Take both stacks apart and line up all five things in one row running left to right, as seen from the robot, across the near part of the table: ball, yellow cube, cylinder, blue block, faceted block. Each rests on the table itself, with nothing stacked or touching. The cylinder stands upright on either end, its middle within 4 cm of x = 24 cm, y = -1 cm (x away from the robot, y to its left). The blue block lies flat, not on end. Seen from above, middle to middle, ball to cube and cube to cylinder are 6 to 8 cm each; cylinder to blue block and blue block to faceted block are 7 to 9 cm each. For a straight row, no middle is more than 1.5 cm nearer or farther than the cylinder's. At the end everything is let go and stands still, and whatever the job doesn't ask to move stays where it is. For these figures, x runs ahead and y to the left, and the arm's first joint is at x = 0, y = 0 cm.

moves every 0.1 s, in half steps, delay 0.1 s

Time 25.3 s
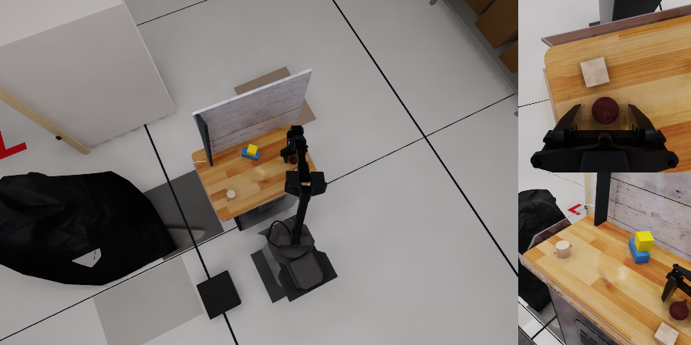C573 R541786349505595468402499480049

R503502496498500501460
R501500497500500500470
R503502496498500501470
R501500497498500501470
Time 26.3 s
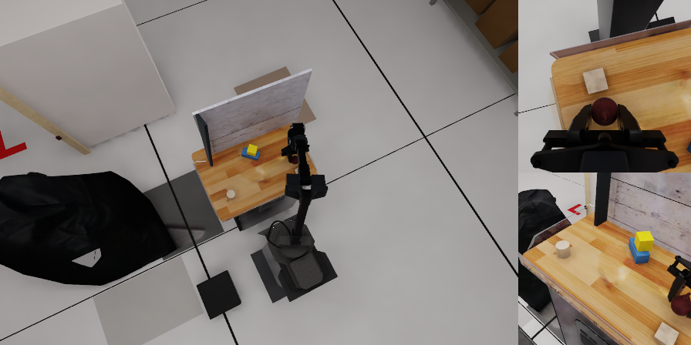C573 R542778347506594465402499481031

R500462504
R500482504
R500492504
R499492503
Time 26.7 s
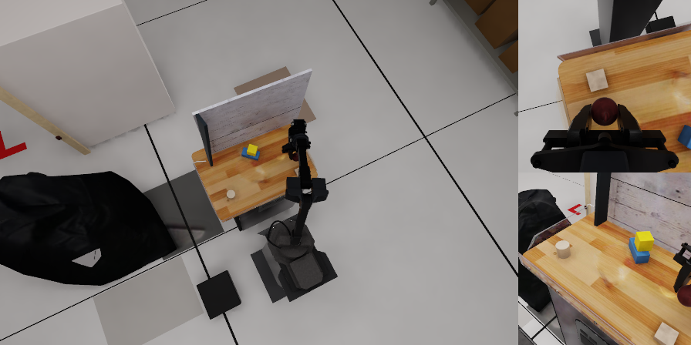C573 R542773348506594466402499481031

R499492503
R501492502
R501494502
R498496501
R500498500
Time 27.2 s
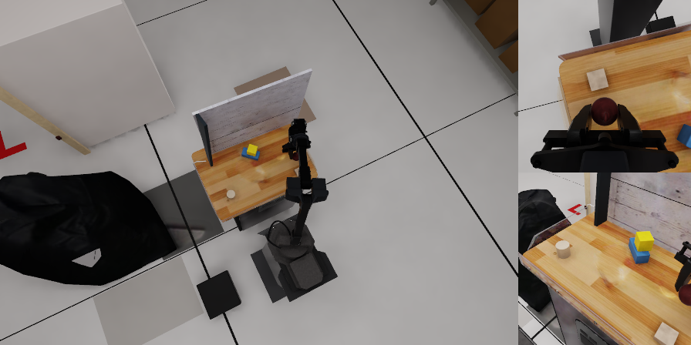C573 R542773348506594466402499481031

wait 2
R484494490502512499490
R467490478502522499490
R450492466500522500490
R435498458498518501490
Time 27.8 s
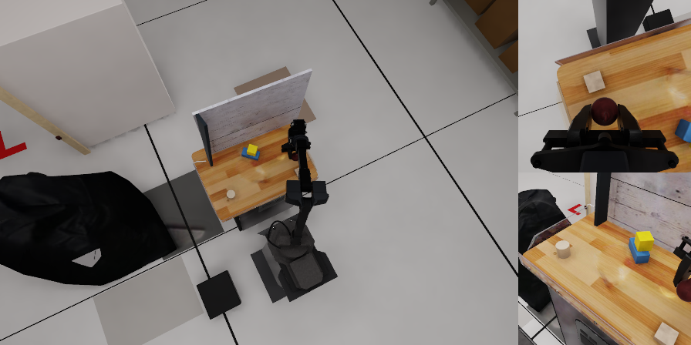C573 R540771346504595468401501490031

R430500456500516500490
R430500456500516500490
R430502456501514502490
R432502455501514502490
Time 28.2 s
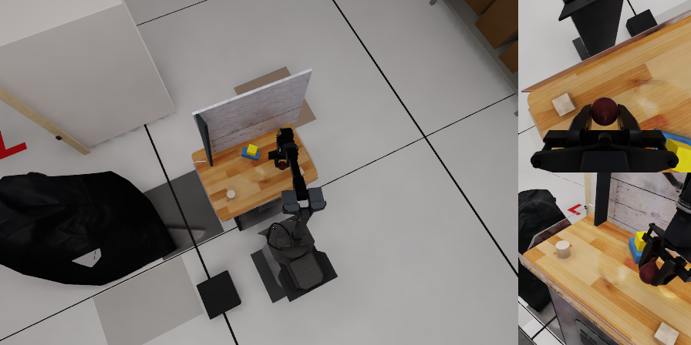C573 R528770337499594466400501503031

R451502468500508500490
R451502468500508500490
R442506461500516500490
R431506453500514500490
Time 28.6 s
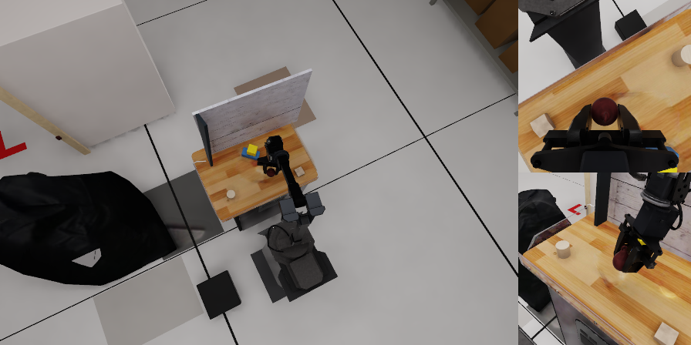C573 R518770331496594467401501513031

R451506468500508500490
R450506466500508500490
R443508461500516500490
R433510452501514502490
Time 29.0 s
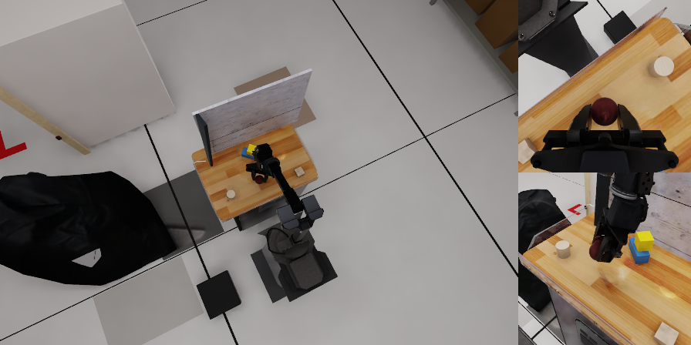C573 R508771325493594467403501523031

R452508465503508501490
R454510464500508500490
R444514458499514498490
R436516451498514501490
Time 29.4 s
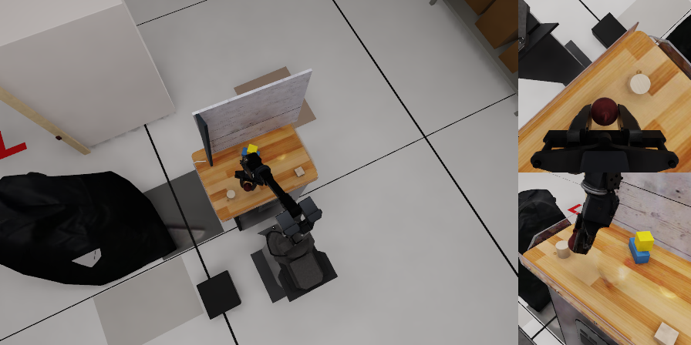C573 R498772318490595470405500532031

R455514462498506501490
R459522464499508498490
R451530463499516498490
R451532459497514499490
